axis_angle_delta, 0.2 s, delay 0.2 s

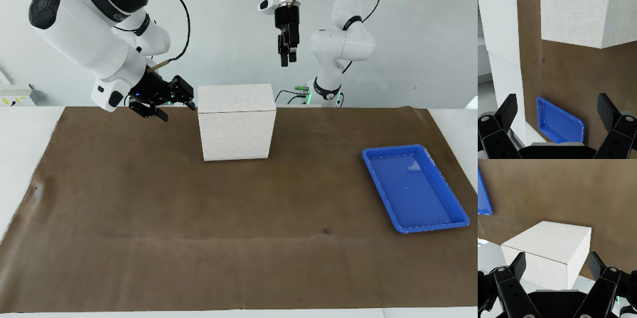R 533 -172 361, -20 45 -87, 0 -89 -46, 80. L 291 139 329, 70 7 -71, -71 -7 -71, 87. Camera 1041 -46 876, -58 3 -82, 2 100 2

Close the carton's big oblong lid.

right position: 0.1 -0.1 -0.2; rotation: -0.97 -0.10 0.22 0.3; gripper: 8.0
left position: 0.0 0.0 0.0; rotation: -0.64 -0.61 0.47 0.1; gripper: 8.8
